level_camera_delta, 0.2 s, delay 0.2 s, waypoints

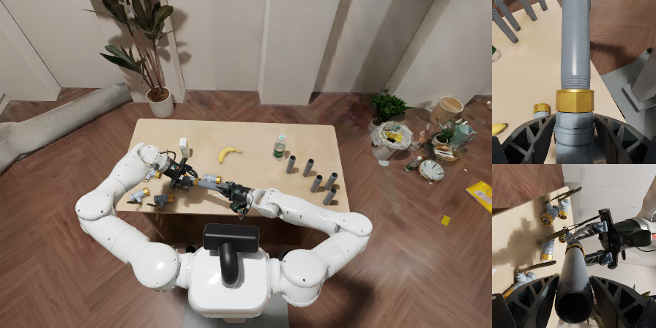R -91 1062 549, -85 33 40, -31 -94 14, 33. L -217 1108 605, 66 74 -9, -34 20 -92, 40. Camera 1273, 2 84 54, 100 -2 0

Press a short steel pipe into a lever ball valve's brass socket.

R490504506500500500485 L500500500500500501482
